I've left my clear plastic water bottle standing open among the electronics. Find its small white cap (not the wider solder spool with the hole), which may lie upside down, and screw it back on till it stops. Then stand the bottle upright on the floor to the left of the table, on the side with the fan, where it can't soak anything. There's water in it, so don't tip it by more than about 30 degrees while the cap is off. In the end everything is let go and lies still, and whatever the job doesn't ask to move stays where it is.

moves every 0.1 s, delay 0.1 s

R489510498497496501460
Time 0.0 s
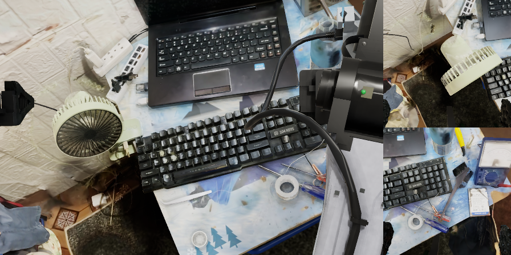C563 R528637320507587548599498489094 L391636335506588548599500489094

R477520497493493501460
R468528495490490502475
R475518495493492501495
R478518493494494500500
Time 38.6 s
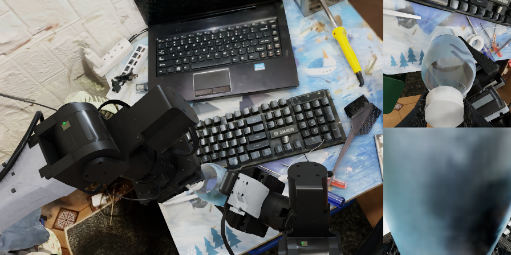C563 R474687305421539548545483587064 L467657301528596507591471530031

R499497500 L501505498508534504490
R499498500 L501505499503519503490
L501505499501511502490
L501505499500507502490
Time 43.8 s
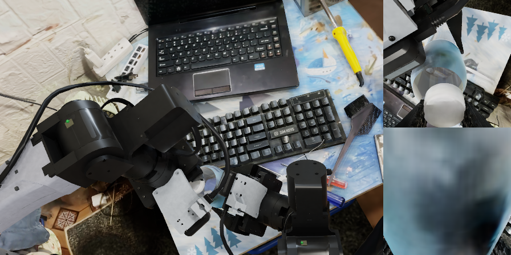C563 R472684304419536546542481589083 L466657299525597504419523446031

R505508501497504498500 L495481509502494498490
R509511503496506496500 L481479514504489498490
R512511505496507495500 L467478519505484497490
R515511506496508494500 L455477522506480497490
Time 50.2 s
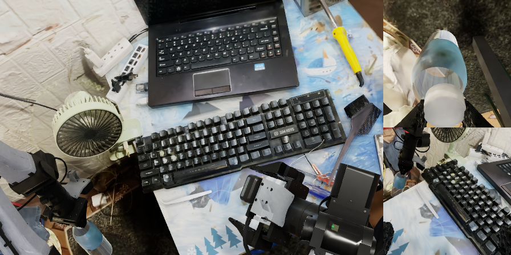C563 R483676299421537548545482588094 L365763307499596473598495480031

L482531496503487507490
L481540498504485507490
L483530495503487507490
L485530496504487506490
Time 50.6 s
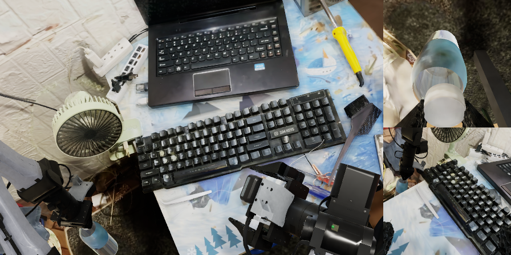C563 R483676299421537548545482588094 L363775309501598478599496486031

L485532498506486506490
L485538500507485505490
L485531498505487505490
L486526498505488505490
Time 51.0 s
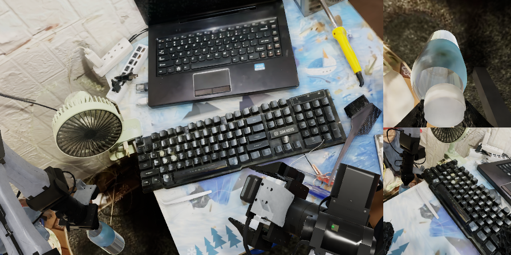C563 R483676299421537548545482588094 L364786311503599486600496493031

L487522499505488505490
L487521499505488505490
L488518496504489504490
L488514495503489504490
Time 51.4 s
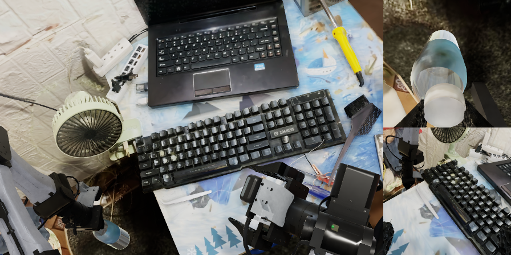C563 R483676299421537548545482588094 L364794313504600494600496497031

L487511495502490504490
L487510495501490505490
L486510495501490505490
L487510493501490504490
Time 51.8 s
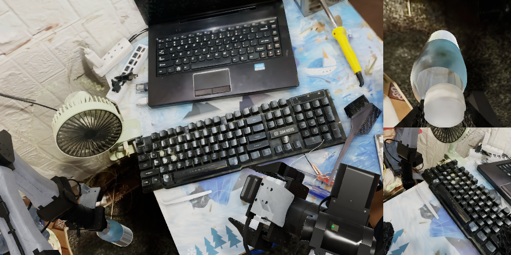C563 R483676299421537548545482588094 L364798314505600498600495499031

L488510493501490504490
L487507492500491504490
L487504492499491504490
L486501492498492504490
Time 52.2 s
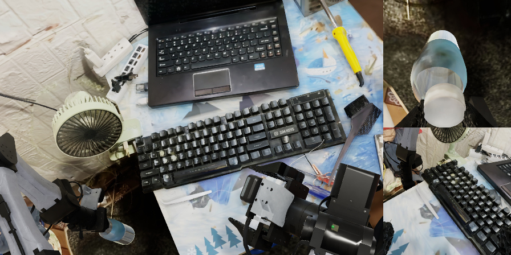C563 R483676299421537548545482588094 L365800314505600501600495500031

L486501492498492505490
L486501491498492505490
L487500491498492504490
L488501491497493504490
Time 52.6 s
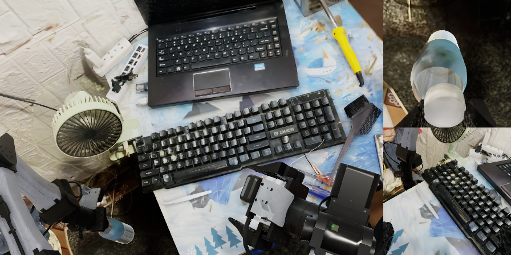C563 R483676299421537548545482588094 L364800314505600502600495502031

L491501493497495504490
L495500495498498503490
L498500496
L498500499
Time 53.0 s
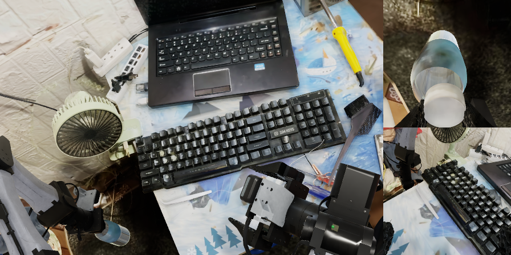C563 R483676299421537548545482588094 L361800313503600501600497507031

hold
hold
hold
hold
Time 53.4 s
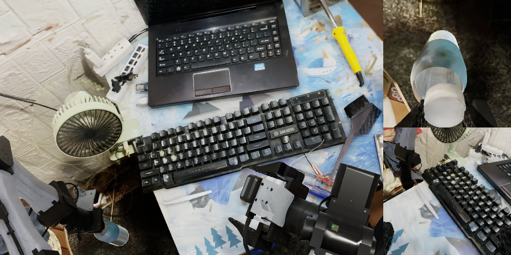C563 R483676299421537548545482588094 L361800313501600501600499508031

hold
L501508499
L501515499
L501519498499500500490
L500517500
L498512503
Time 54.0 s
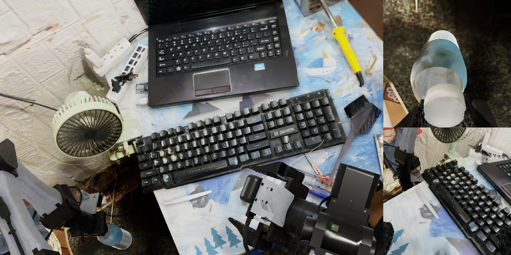C563 R483676299421537548545482588094 L362805311502600499600498508031

L497509504
L498506504
L499506502
L500507502
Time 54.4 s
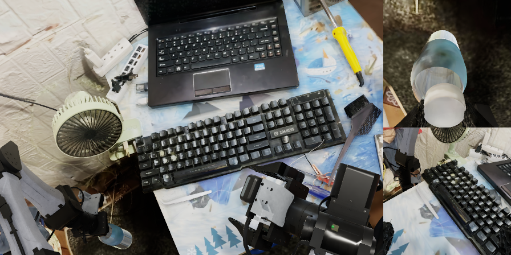C563 R483676299421537548545482588094 L361808312502600500600498508031

L500509501
L500507501
L500504501
L500501502
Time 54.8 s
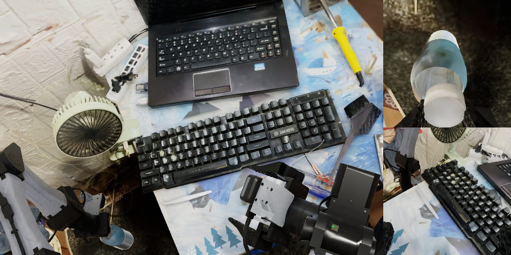C563 R483676299421537548545482588094 L361810312502600500600498508031

L500500502
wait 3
L500500501499500500540
L500500501499500500540
L500500501499500500527
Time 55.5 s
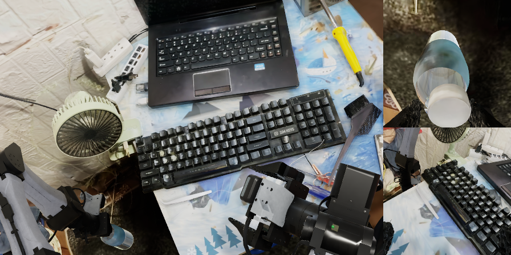C563 R483676299421537548545482588094 L361810312501600500600499508056

hold
L503500497
L503500497
L503500498
L502500498
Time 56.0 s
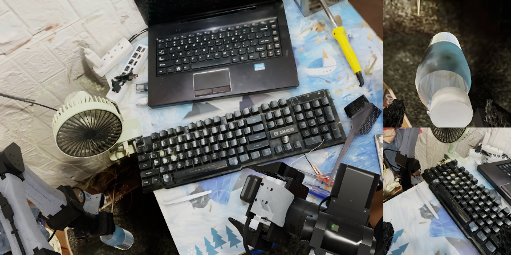C563 R483676299421537548545482588094 L361810312501600500600499509070

L502479499
L501458500
L498435503
L492423511503500502500
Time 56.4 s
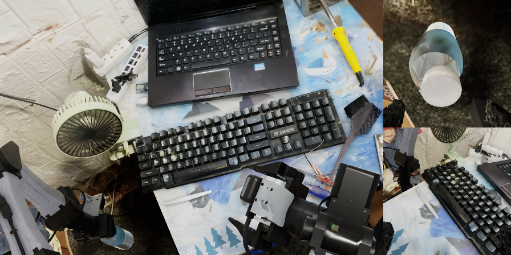C563 R483676299421537548545482588094 L363805309503600496600497508070

L488446517505500503500
L490471513504500502500
L497492504
L501497499
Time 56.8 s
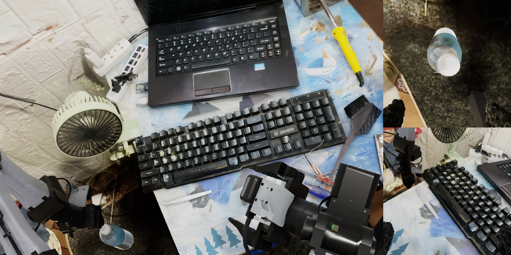C563 R483676299421537548545482588094 L361789313501600500600499508070

L500497500
L500497500
L499497501
L499497501
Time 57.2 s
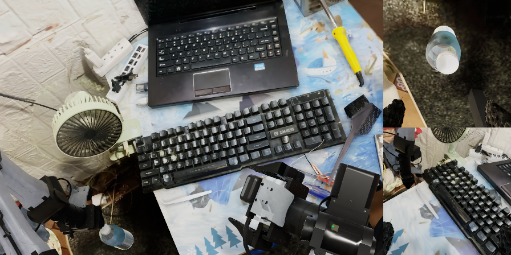C563 R483676299421537548545482588094 L361789312501600499600499508070

L499497502
L498497503
L498497504
L497497504
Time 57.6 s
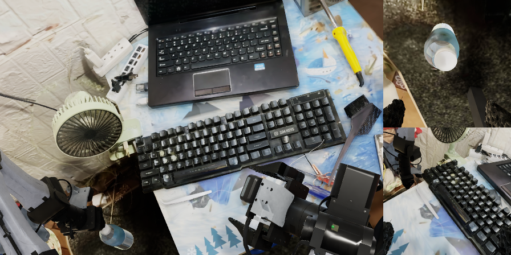C563 R483676299421537548545482588094 L361789312502600499600498508070

L497498504
L499499502
hold
hold
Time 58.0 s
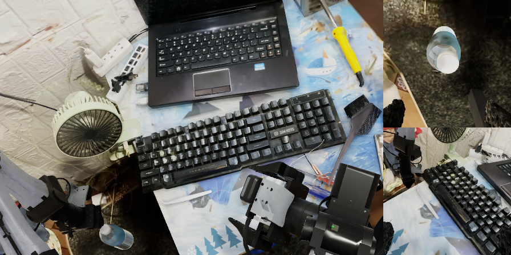C563 R483676299421537548545482588094 L361788313501600500600499508070

hold
hold
hold
hold
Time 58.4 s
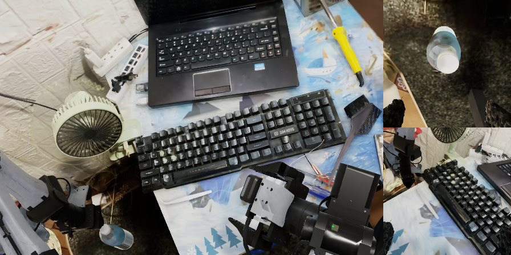C563 R483676299421537548545482588094 L361788313501600500600499508070

hold
hold
hold
hold
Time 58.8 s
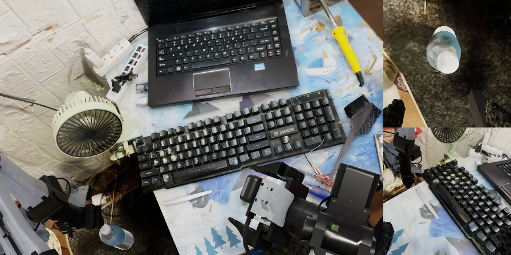C563 R483676299421537548545482588094 L361788313501600500600499508070

hold
hold
hold
hold
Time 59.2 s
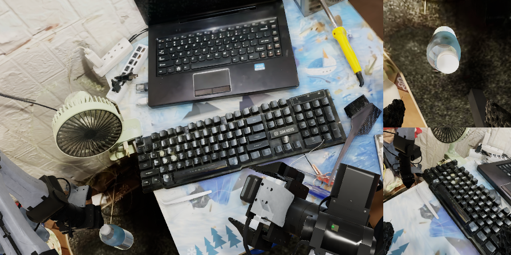C563 R483676299421537548545482588094 L361788313501600500600499508070

done
